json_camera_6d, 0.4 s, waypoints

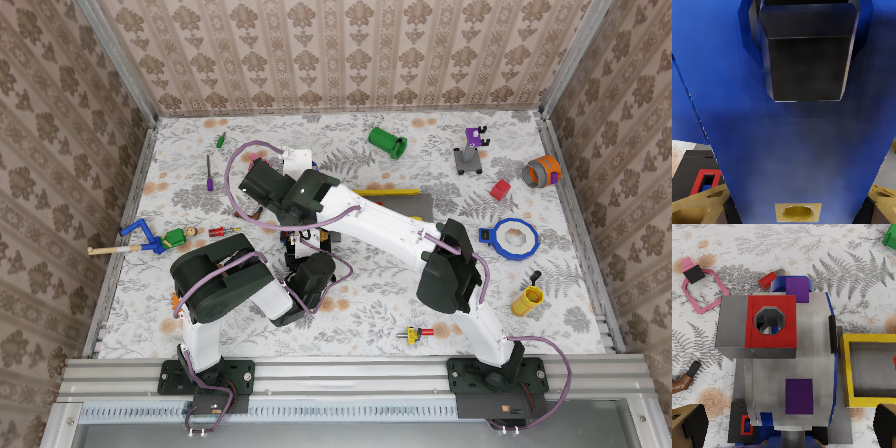R -71 -72 899, 1 -29 96, 100 -2 -2, 76. L -64 28 1020, -2 -70 71, 100 -4 -1, 48. Camera 948, -3 -49 -87
{"right": {"position": [-0.071, -0.072, 0.899], "rotation": [-0.027, -0.957, -0.289, 1.000, -0.021, -0.022], "gripper": 0.076}, "left": {"position": [-0.064, 0.028, 1.020], "rotation": [-0.033, -0.711, -0.703, 0.999, -0.039, -0.008], "gripper": 0.048}}

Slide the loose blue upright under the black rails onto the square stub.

{"right": {"position": [-0.072, -0.071, 0.902], "rotation": [-0.032, -0.958, -0.285, 0.999, -0.025, -0.029], "gripper": 0.077}, "left": {"position": [-0.064, 0.024, 1.021], "rotation": [-0.036, -0.706, -0.708, 0.999, -0.034, -0.017], "gripper": 0.003}}
